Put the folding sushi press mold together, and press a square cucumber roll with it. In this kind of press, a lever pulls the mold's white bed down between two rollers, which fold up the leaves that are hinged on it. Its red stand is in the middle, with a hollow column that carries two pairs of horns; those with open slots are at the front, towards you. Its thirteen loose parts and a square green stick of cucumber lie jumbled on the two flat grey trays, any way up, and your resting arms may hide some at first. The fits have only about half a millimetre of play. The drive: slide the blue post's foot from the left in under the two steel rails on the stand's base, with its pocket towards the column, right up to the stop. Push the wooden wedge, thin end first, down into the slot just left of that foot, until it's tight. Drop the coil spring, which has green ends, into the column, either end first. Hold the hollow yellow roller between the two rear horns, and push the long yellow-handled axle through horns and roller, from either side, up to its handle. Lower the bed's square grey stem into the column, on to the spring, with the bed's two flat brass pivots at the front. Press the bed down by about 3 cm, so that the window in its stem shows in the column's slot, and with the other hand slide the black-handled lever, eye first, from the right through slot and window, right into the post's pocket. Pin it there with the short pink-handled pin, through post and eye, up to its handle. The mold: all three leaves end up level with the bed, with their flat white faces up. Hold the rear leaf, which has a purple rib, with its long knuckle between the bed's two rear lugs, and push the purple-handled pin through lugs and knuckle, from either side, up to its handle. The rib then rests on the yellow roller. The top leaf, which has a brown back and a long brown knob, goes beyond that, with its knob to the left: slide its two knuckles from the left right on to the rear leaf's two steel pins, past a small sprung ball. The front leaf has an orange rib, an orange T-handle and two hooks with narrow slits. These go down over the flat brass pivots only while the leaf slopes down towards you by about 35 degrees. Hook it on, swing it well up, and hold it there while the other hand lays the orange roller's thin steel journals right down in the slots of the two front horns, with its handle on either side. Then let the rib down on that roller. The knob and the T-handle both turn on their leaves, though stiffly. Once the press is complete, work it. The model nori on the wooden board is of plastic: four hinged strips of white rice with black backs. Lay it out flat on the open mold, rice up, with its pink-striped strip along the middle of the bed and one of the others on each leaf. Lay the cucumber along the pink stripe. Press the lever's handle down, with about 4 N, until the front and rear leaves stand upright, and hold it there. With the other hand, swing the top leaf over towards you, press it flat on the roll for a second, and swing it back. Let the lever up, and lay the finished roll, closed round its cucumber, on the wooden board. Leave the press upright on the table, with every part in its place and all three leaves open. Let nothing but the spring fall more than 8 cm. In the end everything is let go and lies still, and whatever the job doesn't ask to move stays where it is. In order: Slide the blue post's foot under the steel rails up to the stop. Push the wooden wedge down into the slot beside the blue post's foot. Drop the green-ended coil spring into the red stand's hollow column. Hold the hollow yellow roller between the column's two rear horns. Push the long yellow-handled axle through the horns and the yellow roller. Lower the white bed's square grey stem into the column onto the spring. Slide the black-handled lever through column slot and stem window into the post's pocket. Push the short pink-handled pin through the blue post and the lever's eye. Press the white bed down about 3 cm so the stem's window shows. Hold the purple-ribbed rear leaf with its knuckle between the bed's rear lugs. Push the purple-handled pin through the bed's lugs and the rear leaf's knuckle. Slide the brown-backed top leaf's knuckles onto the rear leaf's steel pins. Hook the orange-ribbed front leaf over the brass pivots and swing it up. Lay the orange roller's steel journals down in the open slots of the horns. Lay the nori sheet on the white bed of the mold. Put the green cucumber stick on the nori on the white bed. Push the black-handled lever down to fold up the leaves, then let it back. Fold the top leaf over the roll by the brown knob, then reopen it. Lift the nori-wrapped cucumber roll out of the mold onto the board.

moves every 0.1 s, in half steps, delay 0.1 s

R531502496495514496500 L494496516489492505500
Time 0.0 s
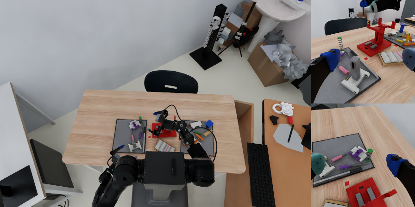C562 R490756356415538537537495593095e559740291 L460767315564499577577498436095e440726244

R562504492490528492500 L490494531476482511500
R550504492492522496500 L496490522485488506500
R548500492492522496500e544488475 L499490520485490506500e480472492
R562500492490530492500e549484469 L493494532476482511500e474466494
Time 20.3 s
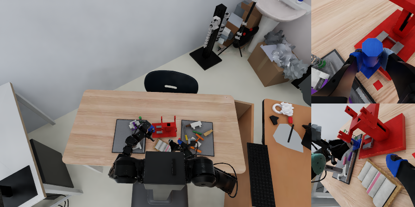C562 R527778334445525580562576520093e582730266 L491791360559551563573500432024e449743280

L506510501
L501506502
hold
hold
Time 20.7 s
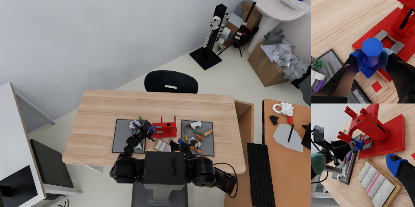C562 R527778334445525580562576520093e582730266 L492793360559551563573499432024e450744281

hold
hold
L503502501
L506504501
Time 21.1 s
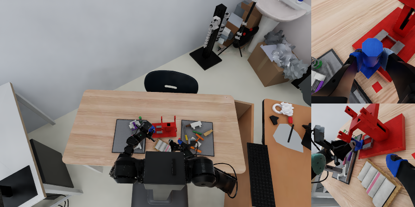C562 R527778334445525580562576520093e581730266 L492793360559551563573500432024e450744281

L508506502503500501490
L507504503
L503504501
hold
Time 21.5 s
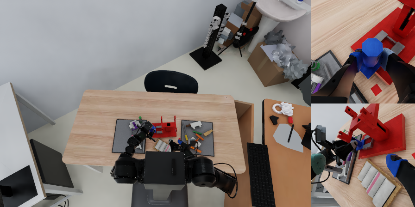C562 R527778334445525580562576520093e581730266 L493794360559550564573501432024e451744281

hold
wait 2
L503500498
L505500497
L504502495
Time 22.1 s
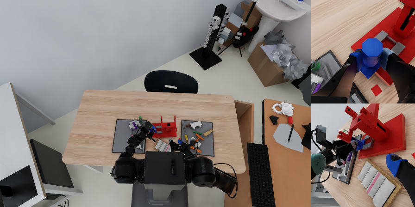C562 R527778334445525580562576520093e581730266 L493794360558550564574501432024e451744281

L504502495
L502502496
L502502496
L501502494
L499502496
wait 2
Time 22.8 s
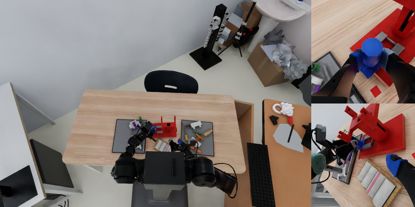C562 R527778334445525580562576520093e581730266 L494794360558550564573501432024e452744281

hold
L506500501
L512498504
L511498502
L512500499
L513500501
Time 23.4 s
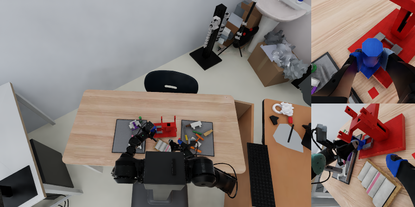C562 R527778334445525580562576520093e581730266 L495794360558550564574501432024e452744281

L510500500
L506500501
hold
hold
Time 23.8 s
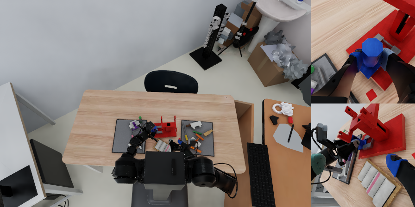C562 R527778334445525580562576520093e581730266 L496794360558550564574501432024e453745281

L507500500
L513500501
L520502501
L523502501
L517502500498500501490
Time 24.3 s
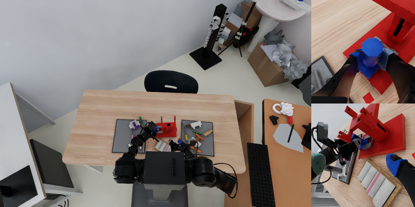C562 R527778334445525580562576520093e581730266 L499794360558550564574501432024e454745282

L512502499
L513502501
L516502499
L512502499
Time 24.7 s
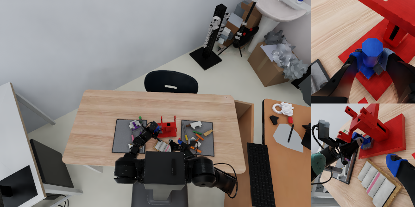C562 R527778334445525580562576520093e581730266 L502794361558550564574501432024e456745282

L510502500
L513502501
L510502500
L504502499
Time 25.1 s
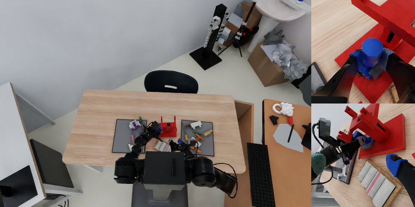C562 R527778334445525580562576520093e581730266 L504794361558551564574501432024e457745282

L504502499
L504502499
L504502499
L504502499
L504502499
L504502499
L504502499
L504502499
L504502499
L504502499
L504502499
L503500501
L501500502
L501500502500500500514
L501500502500500500512
L500500500500500500510
hold
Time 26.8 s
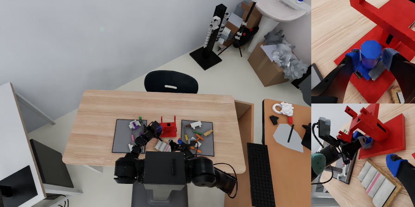C562 R527778334445525580562576520093e582730266 L504794361558550564574501432034e457745282

hold
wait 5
R522492507488508496460 L487490487
R545482516476516493460 L475480474
R554480519473518489460 L461464471493498497500
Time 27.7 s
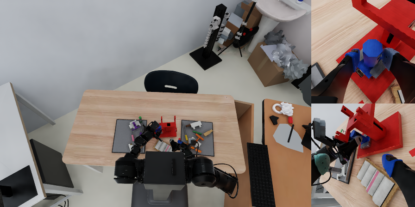C562 R529778334448531580564576512071e583728265 L502792360558550564574502432034e455745281

R548488518476516490476e515478483 L458452473488496493500
R533494509483510492489e501492477 L465452488494496495500
R535496512484512494500 L472450490489494491500
R535498515482512495500 L468442493480492489500
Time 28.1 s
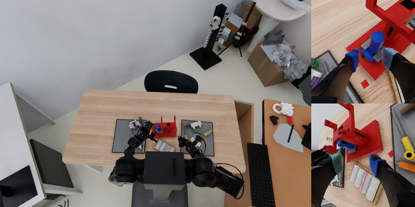C562 R538777337459547578570571493038e586724263 L495785356558553562576494435034e449743274

R537496518484514494500 L466438499483492490500
R541498518481516494500 L482432498482492488500
R545502516478516493500 L493430493477490487500
R536500514484514494500 L501438497483492490500
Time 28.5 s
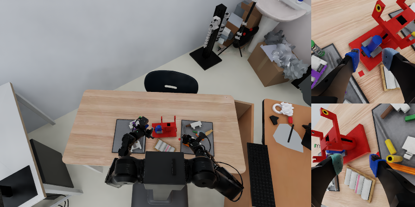C562 R546778340469561573572565477038e584726259 L489773354558558557578477442034e446742273

R532500512484512494500 L516442499487492492500
R532502515482512495500e483518504 L530438499483492490500
R538498520484514494500e482520510 L543426502485492486500
R538500520484514494500 L547432502487494487500
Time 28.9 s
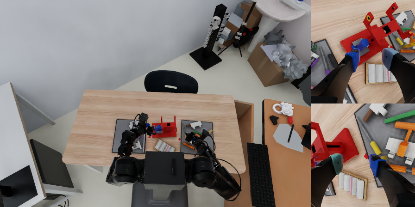C562 R553779341477572566572558461038e582728260 L492763353559563552580464452034e447743275

R541504518483514492500 L555438496485496489500
R543506517482514491500 L560440493485496489500
R531504513488508493500e483518514 L541458496493498493500
R535506515483510492500e481522522 L517480500
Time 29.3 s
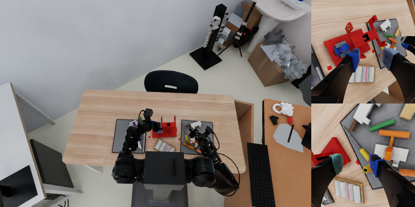C562 R560780344487581558571548449038e580730264 L502752352561564547579453461034e453744282

R547514516474520494500 L503494501
R561512526473520489500 L503496501
R559514523471518486500 L503496501
R555516523473524492500e428544564 L503496501e489496505
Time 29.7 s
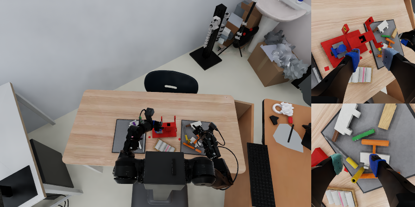C562 R570784346500591542569531434038e576735271 L503751352561564547579452461034e453744283

R551516525473526496500 L503496501e486494505
R553520524473522492500 L501496502
R544520521476518493500
R527518515483512497500
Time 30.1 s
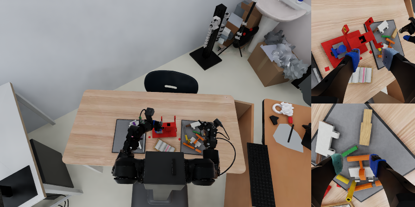C562 R580788350511597522559512420038e567739283 L503751352561564547579453461034e452744284

R520518511489508498500
R515522507492506498500
R512520507493504497500e470502528
R509516506e468504524
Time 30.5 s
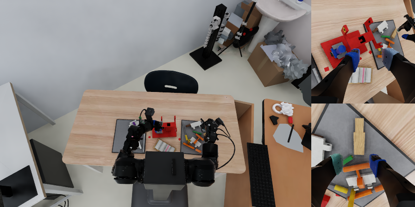C562 R585792351515598514555503416038e565738291 L503751352561564547579453461034e452744284

R501512509498504504500
R507510507
R510510508499504498500
R509510506497504499500 Le489496502
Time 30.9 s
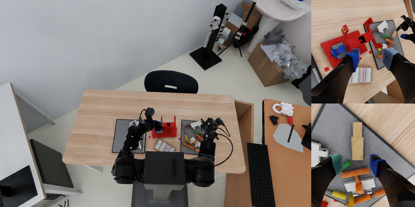C562 R586795352515598511554501416038e561738295 L503751352561564547579453461034e452744284

R503508505e482498520 Le489496502
R503500505e482500512
R496500505
R501498504
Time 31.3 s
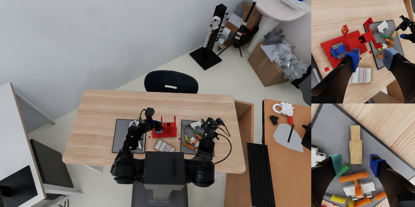C562 R587796352516598509553500415038e559738297 L503750352561564547579453461034e451743284

R501496504
R501496504
R501496504
R501498504
R501498502
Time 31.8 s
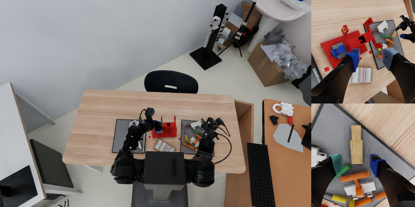C562 R587796352515598510552500415038e559738297 L503751352561564547579453461034e451743284

hold
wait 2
R501518502
R501536504499500503500
R495540503
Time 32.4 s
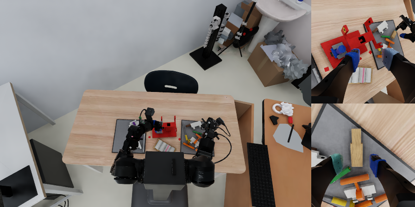C562 R588798353516598510552500415038e559737298 L503750352561564547579453461034e451743284

R497532502
R501522502
R504516499
R504508499500502500461
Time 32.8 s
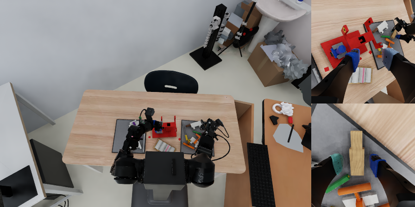C562 R588804353514598510553501415038e559735302 L503750352561564547579453461034e451743284

R504502499499502498461
R503486501499500498476
R501474497499498498479
R507452500502498496479e486516483
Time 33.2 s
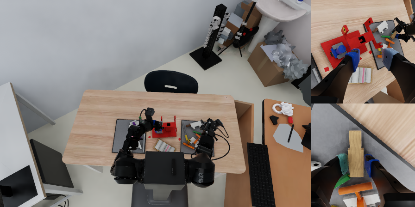C562 R587803354513599509552501415021e559735302 L503750352561564547579453461034e451743284

R509440496499500496479e488514482
R502460503
R503486505
hold
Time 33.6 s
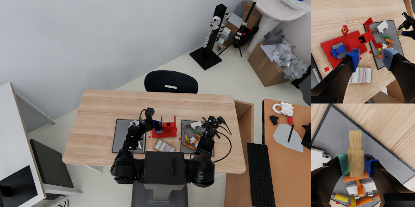C562 R588794354515598510552501415021e558737300 L503750352561564547579453461034e451743284

R501502497
R501502497
R501502497
R501502497
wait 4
R474486494511498509490 L508502480513502494490
R449470489522496519490 L513504459525502488490
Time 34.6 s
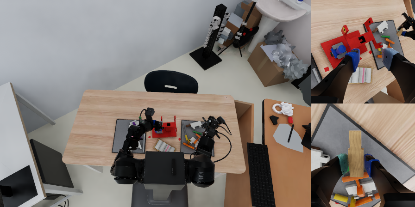C562 R588794353514598510552501415021e557737299 L504750352562561549578453460032e451743283

R455472494522496514490 L511514456516504491494
R461468495522496511490 L516512455518504490500
R448460492527496518490 L522508451527504486500
R463472492519498514490 L518518452510504490500
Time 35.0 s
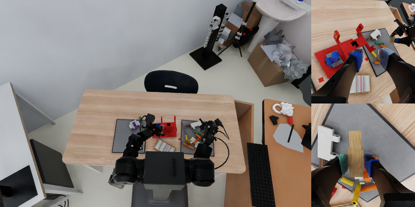C562 R578789351503597524554519418021e553742290 L507750345568546558574455449025e450743270

R464468490521498513490 L516514455513504491500
R450460491527496518490 L519508453527504486500
R462470490519496514490 L516518455513504491500
R464470490520498511490 L514522457510504490500
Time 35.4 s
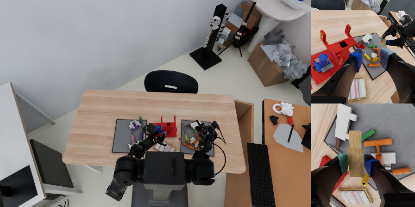C562 R569783349491592537553536423021e547745282 L511751337573531561568457441025e449740257

R453460491527496515490 L519518450523504487500
R462472490518496512490e496502459 L516526455510504493500
R466470489518498512490e504500453 L525522480505502494500
R458460488525496512490 L539512500512502492500
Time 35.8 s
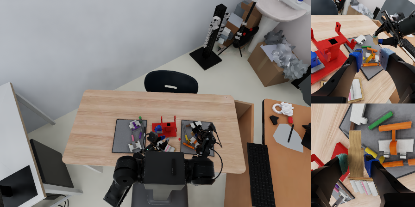C562 R560778347481585549550551430021e543745275 L514753330576519563564460435025e449737251

R463470489518496509490 L533510499507504495500
R462470490519498514490 L512506499
R454460490526498516490e492492450
R463472489518498512490e507494454
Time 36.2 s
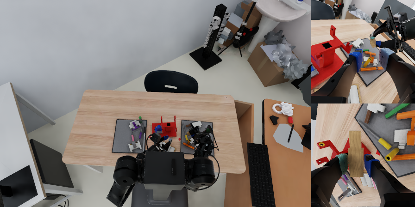C562 R552771345472574561546566440022e540745267 L518754330577514563563461432025e452739252

R464474486516494509490
R452460489526494514490
R460468491521496513490
R466474489516498513490e506488462
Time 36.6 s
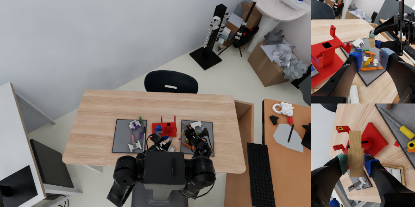C562 R543766343464562569541577451022e538743259 L518755330577514563563461432025e452739252

R461468493521496513490e514488457
R458472485517494510490
R476480493512496507490
R478480496512498507490e514492478
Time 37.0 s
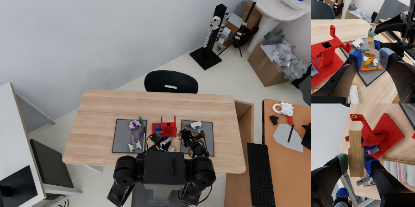C562 R536761341458551575535585461022e538740252 L519755330577514563563461432025e452739252

R479480497512498507490e523492477
R478484493509494503490
R483484497509496503490
R486484497508498504490
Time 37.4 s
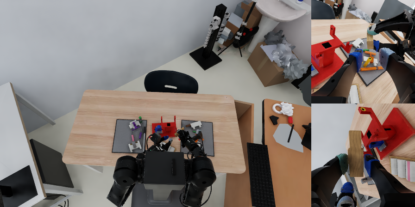C562 R532759340455545577532589467022e540739249 L519755330577514563563461432025e452739252

R486484497508500504490e528494484
R486484497509500506490e534492482
R484488494507496503490
R489490498507498503490
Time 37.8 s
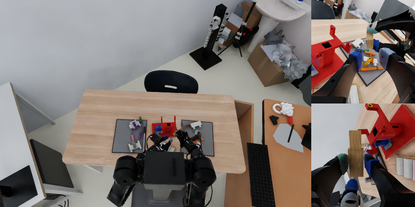C562 R530757339453540579529591471022e543738246 L519755330577514563563461432025e452739252

R496490501
R498494501e512500499
R498494501e512500499
R500496500
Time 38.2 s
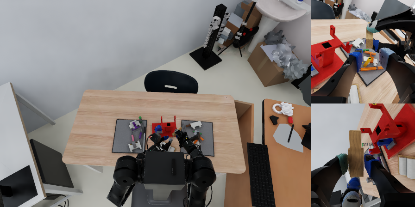C562 R529756339453538580528592473022e543737245 L519755330577514563563461432025e452739252

R500496500
R500496500
hold
hold
hold
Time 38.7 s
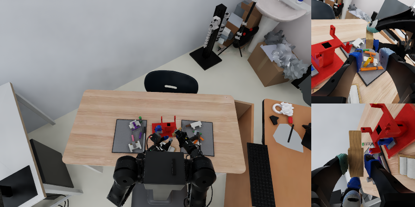C562 R528756339452538579528592473022e544737245 L519755330577514563563461432025e452739252

hold
hold
L510502510
L518504516502502499500
L521504520
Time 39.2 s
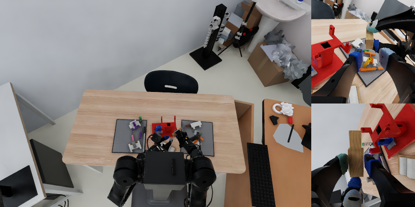C562 R529756339452538580528592473022e544737245 L520755330577514562562461432025e453739253

L511504512
L508502509
Re514500500 L508504509
Re514500500 L511502512
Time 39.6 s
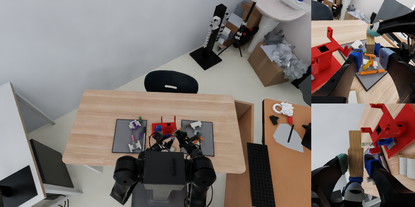C562 R529755339453537580528592473022e544737245 L522756333577513562561461431025e455741255

L508502509
L510502510
L510504510
L507500510
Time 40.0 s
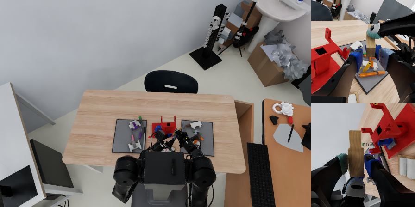C562 R529755339452537580528592474022e545737245 L524756334578513562561461431025e457742257

L503500505501500502475
L499500503501500502475
R501500502500500500514 L499500503500500500488
R501498502500500500512 L499500503500500500488
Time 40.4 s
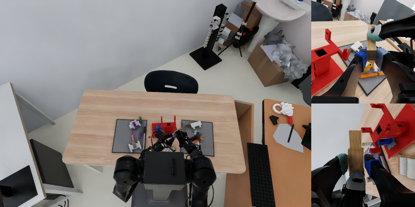C562 R528755339452537580528592474022e545737245 L525756335577513562562462431012e457743258

R501500502500500500510 L499500503501500502488e490500507
R500500500 Le490500507
hold
hold
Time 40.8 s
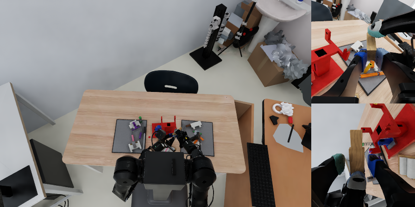C562 R529755339452537580528592473033e546737245 L525756335578514562562462431012e457743259

hold
hold
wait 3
R508494490 L471496508489496505490
R516488477 L442494515479494512490
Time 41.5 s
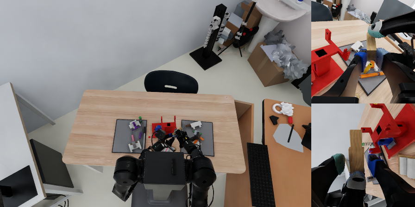C562 R528755339452537579528592473033e546737244 L525757335577515561562461432012e456743259

R519488475 L438488518485492513490
R529494461506500491500 L448494516481494515490
R537498444513498487500 L449502518472494519490
R527504458505500489500 L466498514483496511490
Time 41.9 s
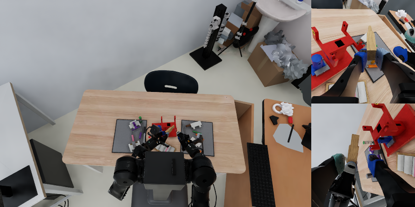C562 R532753332452535580530593478033e547733239 L514756339572533561569458441012e451742260

R523522463509500484500 L472496516487494509490
R524532457520496476500 L467510515475494517490
R522552446518496473540 L459508525473492521490
R514548454518498473540 L462506526472492519490
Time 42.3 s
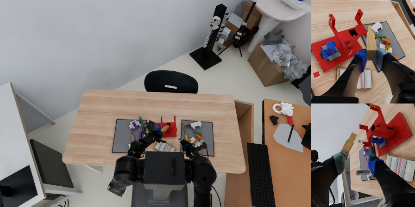C562 R536756324454531583543590491040e547726232 L507758341565550556576456451012e450742264

R503544466519498475540e508484490 L464512522469492519490
R498544472522496475529e514494495 L465514524470492520490
R481544479522492475516 L467518523470492520490
R475544488522494475506 L470520523470492520490
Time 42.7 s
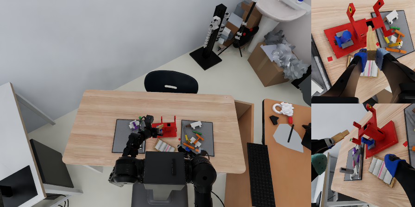C562 R537764318457525587561579507091e547724230 L500761346555570546584458465012e450743276

R465538502523496477500e481522518 L475522520469492521490
R457538508523496477500e493524522 L477520520469492521490
R444540514523494477500 L480522521470494520490e490478570
R443542522522496475500 L483522521469492519490e490472570
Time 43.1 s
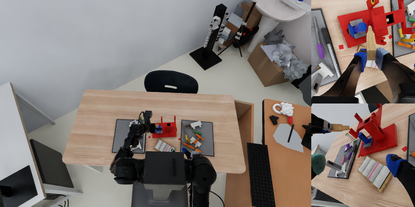C562 R529771318457518589574563523093e544728234 L495765350541585532591464479012e450742288

R464524518511500488500 L483516511480496514490
R464522518512498489500e520522525 L488516511483496511490
R451528524518498480500e525530536 L488522511475494517490
R448528516513492484500 L490516514480494514490e499474544
